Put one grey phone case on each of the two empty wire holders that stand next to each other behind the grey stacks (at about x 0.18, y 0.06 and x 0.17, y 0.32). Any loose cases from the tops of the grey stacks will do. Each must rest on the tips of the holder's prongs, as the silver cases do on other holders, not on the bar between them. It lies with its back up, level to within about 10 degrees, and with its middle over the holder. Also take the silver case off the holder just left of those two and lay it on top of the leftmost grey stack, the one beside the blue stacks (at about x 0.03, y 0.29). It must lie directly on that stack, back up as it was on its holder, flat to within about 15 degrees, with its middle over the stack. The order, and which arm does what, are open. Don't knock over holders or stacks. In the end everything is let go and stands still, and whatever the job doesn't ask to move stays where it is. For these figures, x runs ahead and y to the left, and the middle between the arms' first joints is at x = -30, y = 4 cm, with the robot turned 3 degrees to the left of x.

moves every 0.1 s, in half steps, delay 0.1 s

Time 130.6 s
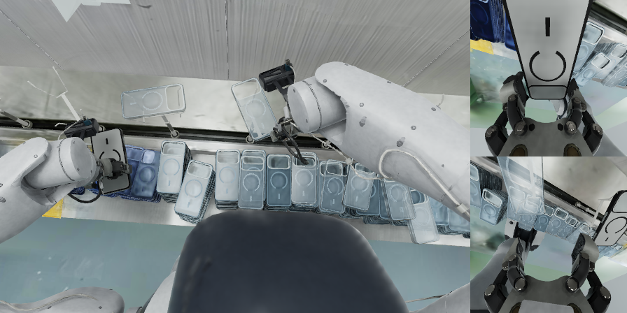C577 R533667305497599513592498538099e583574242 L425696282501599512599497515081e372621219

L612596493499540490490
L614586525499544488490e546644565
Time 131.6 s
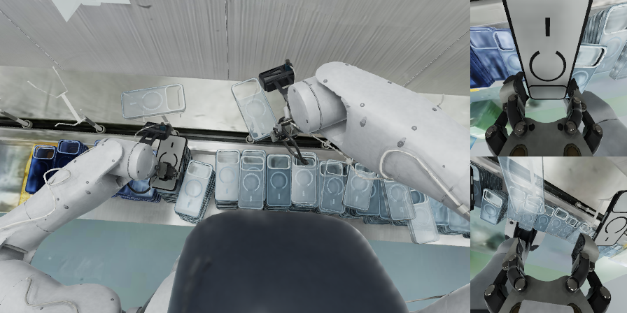C577 R533667305497599513592498538099e583574242 L449717289513599506597488479081e382654235

L498498502
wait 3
L500514502
L500528502
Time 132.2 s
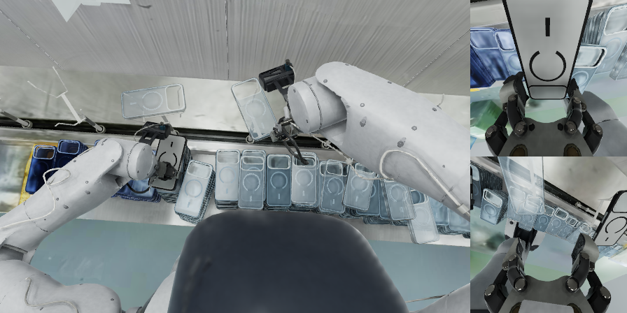C577 R533667305497599513592498538099e583574242 L449717290513599507597489479081e382654235

L502534498
L502530494e500494508
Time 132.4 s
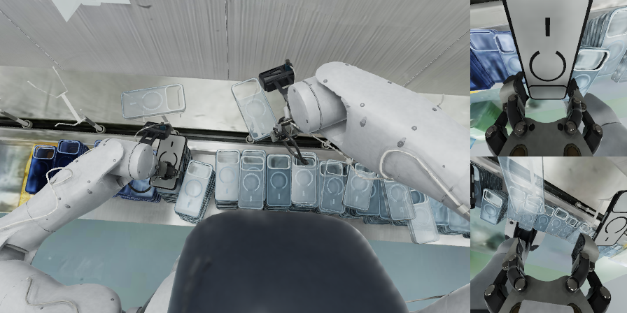C577 R533667305497599513592498538099e583574242 L449721290513599506597489479081e382654235

L502522496e499486510
L494514500
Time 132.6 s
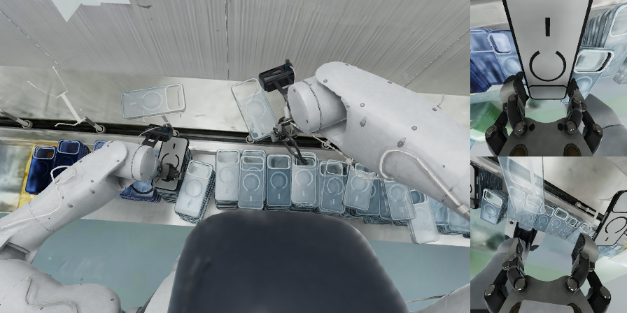C577 R533667305497599513592498538099e583574242 L450723289513599506597488479081e382654235

L496506502498500502517
L498504500498500502517
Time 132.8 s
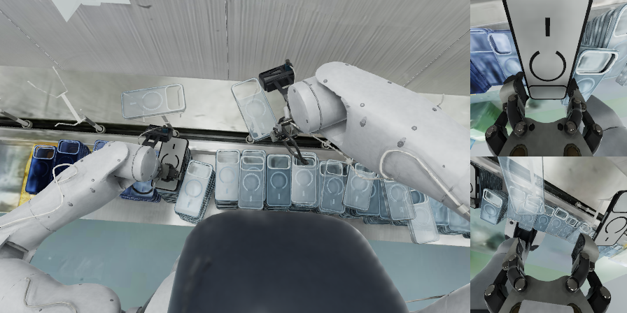C577 R533667305497599513592498538099e583574242 L449724289513599505597489479083e382653236

L502502500500502500512
Le498492504
